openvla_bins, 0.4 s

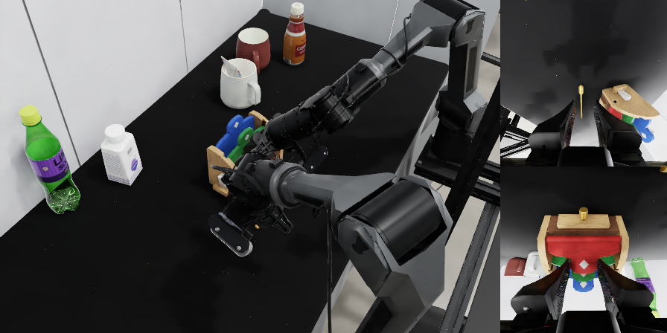R 15 -44 1001, -53 23 81, -60 57 -56, 44. L 12 83 911, 3 30 95, -75 -63 22, 29. Camera 787, 0 -70 -72

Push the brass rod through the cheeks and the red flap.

128 128 128 128 128 128 82 130 131 136 128 129 128 76
